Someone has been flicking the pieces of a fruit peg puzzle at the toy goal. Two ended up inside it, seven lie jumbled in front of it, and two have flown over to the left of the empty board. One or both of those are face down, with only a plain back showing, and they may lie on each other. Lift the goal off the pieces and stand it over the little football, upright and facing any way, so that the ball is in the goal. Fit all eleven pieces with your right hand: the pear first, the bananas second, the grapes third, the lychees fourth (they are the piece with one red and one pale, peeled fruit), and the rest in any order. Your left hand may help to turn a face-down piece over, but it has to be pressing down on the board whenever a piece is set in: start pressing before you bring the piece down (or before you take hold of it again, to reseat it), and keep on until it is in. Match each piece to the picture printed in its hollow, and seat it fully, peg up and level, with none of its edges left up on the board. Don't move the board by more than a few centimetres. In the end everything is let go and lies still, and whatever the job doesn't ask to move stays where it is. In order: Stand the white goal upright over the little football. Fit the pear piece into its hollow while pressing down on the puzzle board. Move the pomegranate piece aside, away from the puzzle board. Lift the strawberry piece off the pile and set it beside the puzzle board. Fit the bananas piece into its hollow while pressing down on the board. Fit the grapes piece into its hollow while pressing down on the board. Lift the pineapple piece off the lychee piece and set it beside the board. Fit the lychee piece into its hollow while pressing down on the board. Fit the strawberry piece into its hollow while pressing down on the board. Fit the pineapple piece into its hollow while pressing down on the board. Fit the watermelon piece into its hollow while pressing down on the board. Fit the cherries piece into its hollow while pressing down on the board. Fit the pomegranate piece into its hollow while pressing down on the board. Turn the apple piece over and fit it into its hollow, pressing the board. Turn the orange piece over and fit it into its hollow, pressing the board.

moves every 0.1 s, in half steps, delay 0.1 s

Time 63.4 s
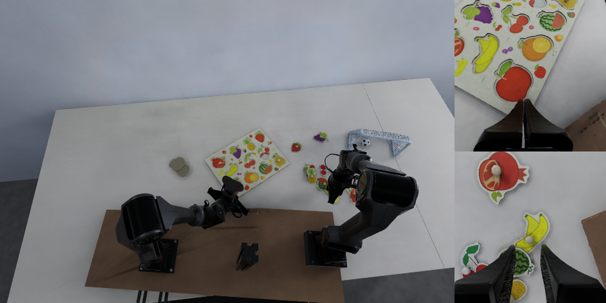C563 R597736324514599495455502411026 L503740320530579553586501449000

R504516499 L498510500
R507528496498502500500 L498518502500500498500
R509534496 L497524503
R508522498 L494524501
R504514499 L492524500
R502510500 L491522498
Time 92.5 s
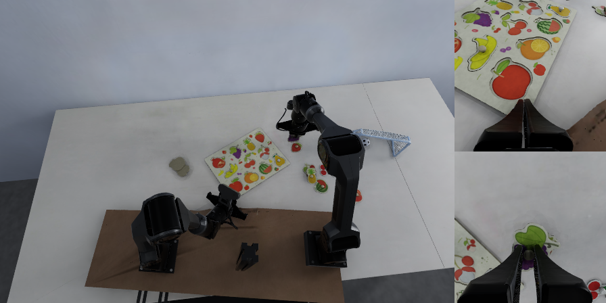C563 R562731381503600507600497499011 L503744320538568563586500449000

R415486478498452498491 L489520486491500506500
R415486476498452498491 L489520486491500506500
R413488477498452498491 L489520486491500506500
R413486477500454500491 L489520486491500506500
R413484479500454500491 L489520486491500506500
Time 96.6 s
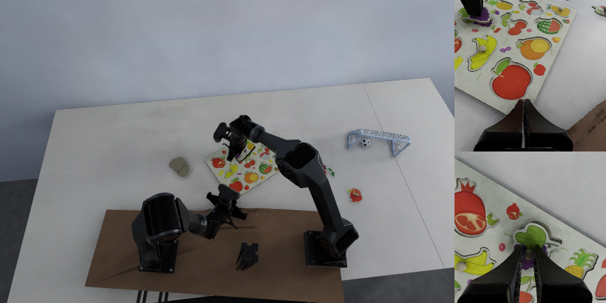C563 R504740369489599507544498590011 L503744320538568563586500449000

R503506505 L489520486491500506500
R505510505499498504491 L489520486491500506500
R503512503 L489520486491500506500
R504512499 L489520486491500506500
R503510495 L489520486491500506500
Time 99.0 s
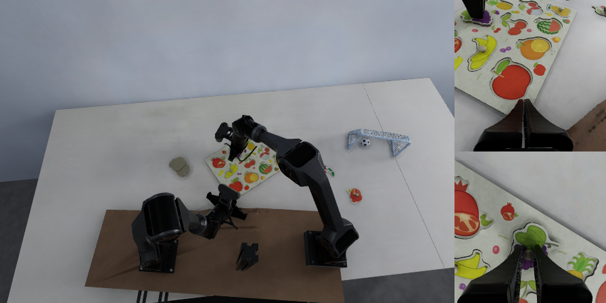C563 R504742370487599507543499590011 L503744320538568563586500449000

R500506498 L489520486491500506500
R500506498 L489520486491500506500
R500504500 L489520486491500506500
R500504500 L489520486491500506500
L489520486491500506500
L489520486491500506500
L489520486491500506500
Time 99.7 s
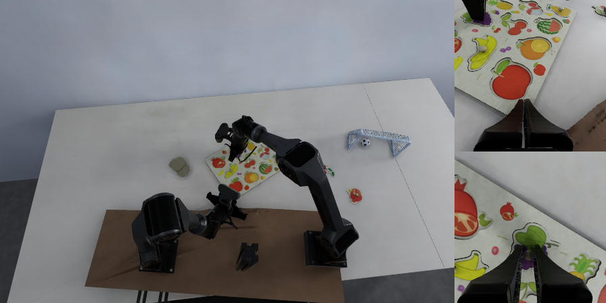C563 R505743370487599507543499590011 L503744320538568563586500449000

L489520486491500506500
L489520486491500506500
L489520486491500506500
L489520486491500506500
L489520486491500506500
R500500500500500500517 L489520486491500506500
R500500500500500500517 L489520486491500506500
R500500500500500500511 L489520486491500506500
L489520486491500506500
L489520486491500506500
L489520486491500506500
R504468499 L489520486491500506500
R507440496 L489520486491500506500
R530430487498504500500 L489520486491500506500
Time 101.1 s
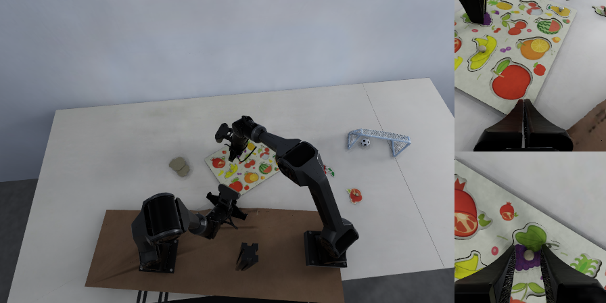C563 R505742369487599507543499590026 L503744320538568563586500449000

R551430480496508499500 L489520486491500506500
R572450474496512499500 L489522486491500506500
R582470465493514497500 L489520486491500506500
R586484462496514499500 L489520486491500506500
R584488465498514500500 L489520486491500506500
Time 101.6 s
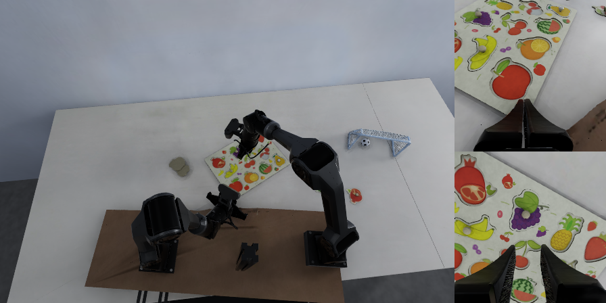C563 R518731364489599504550502587026 L503744320538568563586500449000

R581492469500516502500 L489520486491500506500
R581494469500516502500 L489520486491500506500
R581494469503518503500 L489520486491500506500
R581494469505518503500 L489520486491500506500
R580496472505520503500 L489520486491500506500
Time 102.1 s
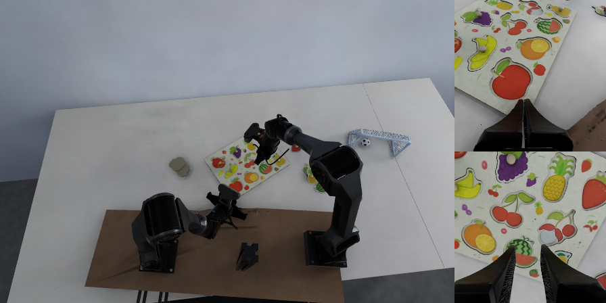C563 R535730357488599505560503580026 L503744320538568563586500449000

R579496470505520503500 L489520486491500506500
R581496469507522503500 L489520486491500506500
R581496469507524503500 L489520486491500506500
R581496469509526502500 L489520486491500506500
R581498469509526502500 L489520486491500506500
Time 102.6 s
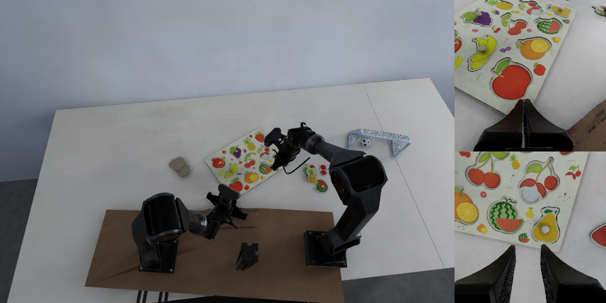C563 R551730351488599510572502569026 L503744320538568563586500449000

R583498467509526502500 L489520486491500506500
R583498467511528502500 L489520486491500506500
R581500467510530500500 L489520486491500506500
R579500470512530499500 L489520486491500506500
R555500479508520500500 L489520486491500506500
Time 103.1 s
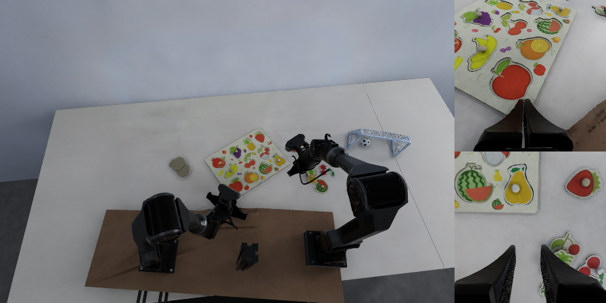C563 R568730344490598518584498553026 L503744320538568563586500449000

R549502481508520500500 L489520486491500506500
R545504482508518500500 L491520486491500506500
R545506482508520500500 L489520486491500506500
R536504486506514499500 L489520486491500506500
R524510488506510499500 L489520486491500506500
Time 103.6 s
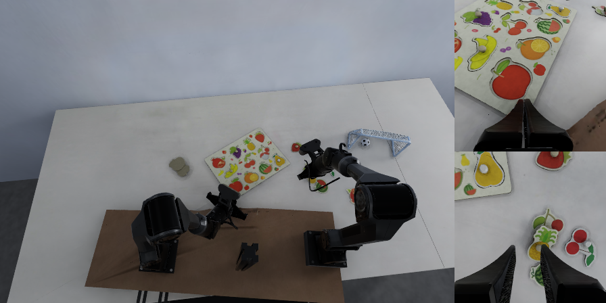C563 R577730341493597524591497542026 L503744320538568563586500449000

R519514492504508499500 L489520486491500506500
R515518493504506499500 L489520486491500506500
R513518493502506500500 L489520486491500506500
R512520489 L489520488491500506500
R511522487500504498500 L489520486491500506500
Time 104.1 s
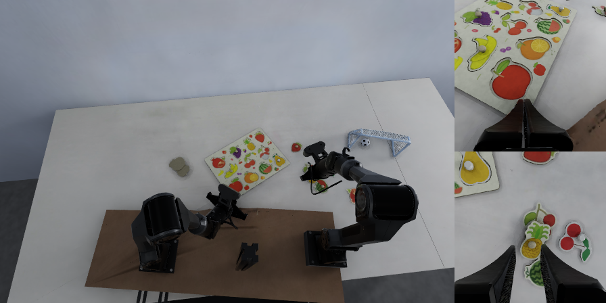C563 R580732340494596527592495538026 L503744320538568563586500449000

R512522489500504498500 L489520486491500506500
R510520490 L489520486491500506500
R508514490 L489520486491500506500
R504510491 L489520486491500506500
R504508491 L489520486491500506500
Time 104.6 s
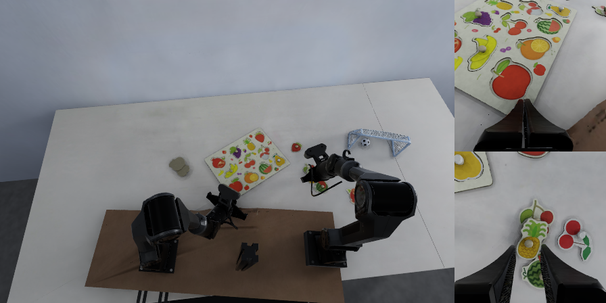C563 R581734340495596528593494536026 L503744320538568563586500449000

R502508491 L489520486491500506500
R502508491 L489520486491500506500
R502506491 L489520486491500506500
R501504496 L489520486491500506500
L489520486491500506500
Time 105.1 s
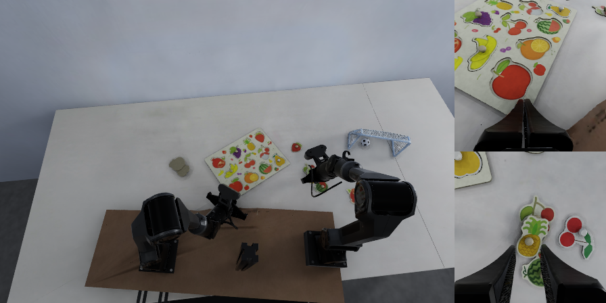C563 R581735339495596527593494536026 L503744320538568563586500449000

L489520486491500506500
L489520486491500506500
L489520486491500506500
L489520486491500506500
L489520486491500506500
R498508502497492495500 L489520486491500506500
R499516504496482491500 L489520486491500506500
R498522509495476487500 L489520486491500506500
R497518515496472484500 L489520486491500506500
R496512517497478488500 L489520486491500506500
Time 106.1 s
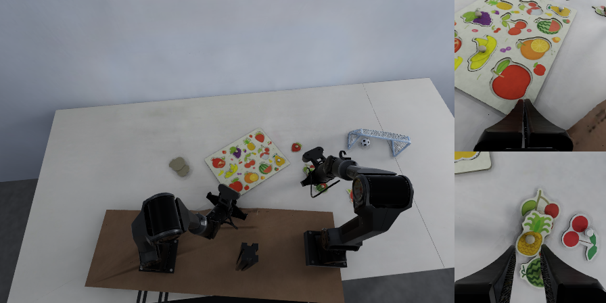C563 R582740338499598522588491547026 L503744320538568563586500449000

R498508519501486494500 L489520486491500506500
R498510517502492498500 L489520486491500506500
R498510517 L489520486491500506500
R496512517 L489520486491500506500
R495508515 L489520486491500506500
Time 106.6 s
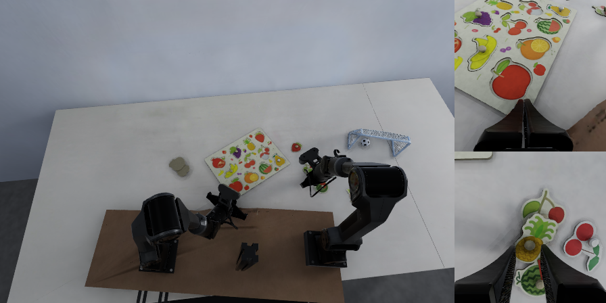C563 R582743339500598520586490550026 L503744320538568563586500449000

R495502515 L489520486491500506500
R495496513 L489520486491500506500
R494496512 L489520486491500506500
R496496511 L489520486491500506500
R496496511 L489520486491500506500
R496496509 L489520486491500506500
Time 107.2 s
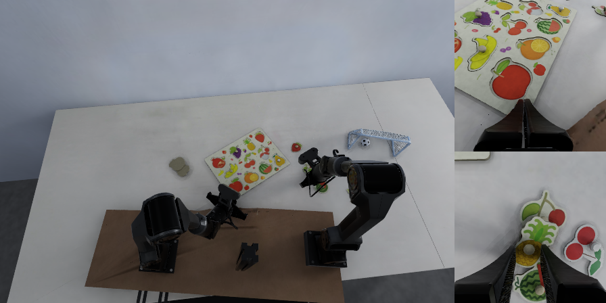C563 R582743340500598521586489551026 L503744320538568563586500449000

R497498507 L489520486491500506500
L489520486491500506500
L489520486491500506500
L489520488491500506500
L489520486491500506500
L489520486491500506500
L489520486491500506500
R500500500500502500474 L489520486491500506500
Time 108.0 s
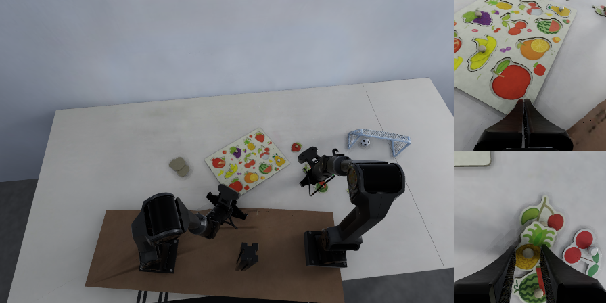C563 R581743341500598522585489551026 L503744320538568563586500449000

R500500500500500500474 L489520486491500506500
R500500500500500500489 L489520486491500506500
R500500500500500500490 L489520486491500506500
R500500500500502500490 L489520486491500506500
R500500500500502500490 L489520486491500506500
R500472498 L489520486491500506500
R498444498500498500490 L489520486491500506500
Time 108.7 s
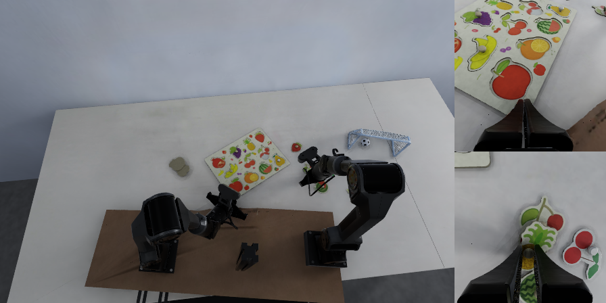C563 R581743341500598522586489550011 L503744320538568563586500449000

R483430489494488499490 L489520486491500506500
R469432480487478499490 L489520486491500506500
R452456468481468496490 L489520486491500506500
R445476463478462495490 L489520486491500506500
R442496462478458493490 L489520486491500506500
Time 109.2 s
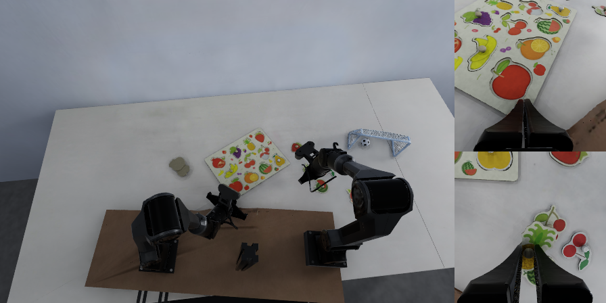C563 R573732338497599513576493565011 L503744320538568563586500449000

R443506464478458493490 L489520486491500506500
R450522468480460492490 L489520486491500506500
R460534470480466492490 L489520486491500506500
R470534474484472493490 L489520486491500506500
R484522483489482496490 L489520486491500506500
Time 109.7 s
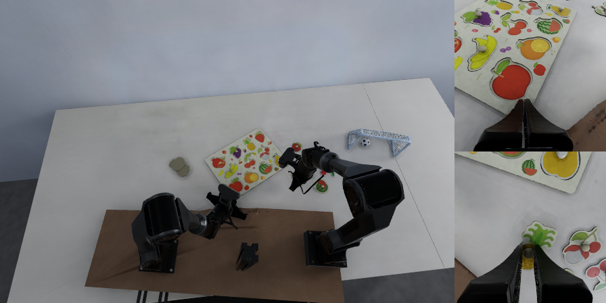C563 R563737333499600502558499581011 L503744320538568563586500449000

R494520491495490497490 L489520486491500506500
R499522496498494498490 L489520486491500506500
R502524498 L489520486491500506500
R501522496 L489522486491500506500
R502522491 L489520486491500506500
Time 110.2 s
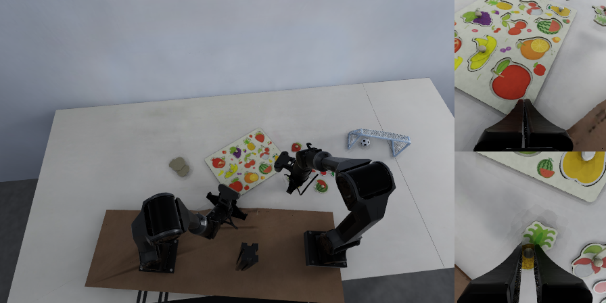C563 R562741334499600501556499583011 L503744320538568563586500449000

R503522487495496497490 L489520486491500506500
R503522485495496497490 L489520486491500506500
R503520487 L489520486491500506500
R504514489 L489520486491500506500
R506508488 L489520486491500506500
